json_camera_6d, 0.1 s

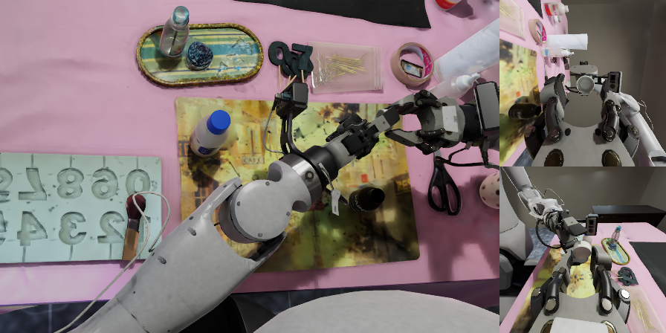R 211 -68 762, -96 1 -28, -7 -97 21, 32. L 193 -66 756, 77 -53 36, 29 -22 -93, 62. Camera 849, 28 -22 -93
{"right": {"position": [0.211, -0.068, 0.762], "rotation": [0.273, -0.225, -0.935, -0.068, -0.974, 0.215], "gripper": 0.032}, "left": {"position": [0.193, -0.066, 0.756], "rotation": [-0.570, -0.821, 0.018, 0.288, -0.220, -0.932], "gripper": 0.062}}

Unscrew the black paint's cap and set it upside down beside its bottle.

{"right": {"position": [0.211, -0.068, 0.762], "rotation": [0.272, -0.225, -0.935, -0.068, -0.974, 0.215], "gripper": 0.021}, "left": {"position": [0.194, -0.066, 0.754], "rotation": [-0.571, -0.821, 0.022, 0.281, -0.220, -0.934], "gripper": 0.044}}
